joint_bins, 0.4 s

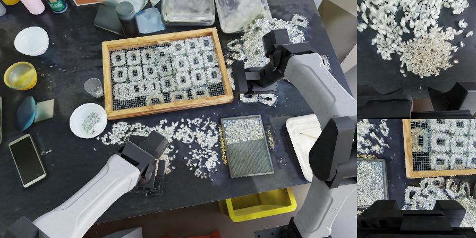R joints -3 124 102 -58 -11 -89, 462 -338 51, 20 19 -96, 98 -7 18, 30. L joints -43 110 73 -57 -2 -27, 198 102 17, -3 8 -100, -27 -96 -7, 74. Camera 144 -8 763, 34 -5 -94, -18 -98 -1

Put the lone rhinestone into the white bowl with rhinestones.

128 128 128 128 128 128 101 128 127 127 129 129 128 254
